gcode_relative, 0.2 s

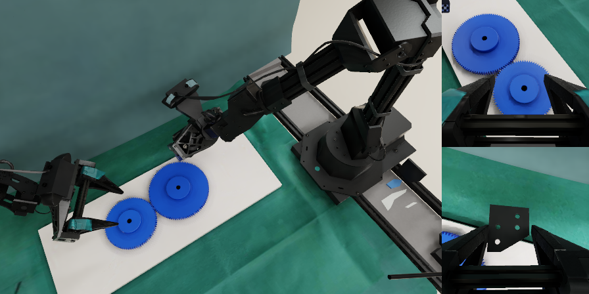R 247 -149 66, 57 20 -80, 28 -96 -4, 48. L 140 70 122, -41 -68 -61, -86 51 0, 56. Camera -116 -33 699, 40 -24 -88, -52 -86 0

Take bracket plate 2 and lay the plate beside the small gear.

T1 G91 G1 X-11.0 Y25.3 Z8.4 A1.0 B-1.4 C4.9 S37.5
T2 G91 G1 X-0.5 Y-2.2 Z-10.9 A1.6 B0.2 C-3.0 S56.4
